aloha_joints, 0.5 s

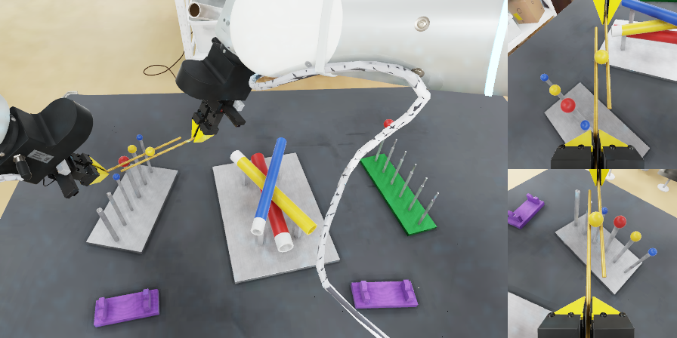R joints 28 -66 5 72 -16 31 -80, 653 114 150, -15 47 -87, 83 54 15, 3. L joints 12 -14 -1 118 45 61 41, 563 274 152, 38 -32 -87, -82 -55 -16, 4. Camera 183 23 592, 66 -1 -75, -2 -100 -1
[0.207, -0.238, -0.014, 2.058, 0.778, 1.068, 0.717, 0.04, 0.488, -1.159, 0.081, 1.263, -0.281, 0.541, -1.392, 0.04]

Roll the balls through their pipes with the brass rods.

[0.150, -0.347, -0.030, 1.970, 0.828, 1.042, 0.621, 0.00, 0.446, -1.136, 0.075, 1.227, -0.284, 0.494, -1.444, 0.00]
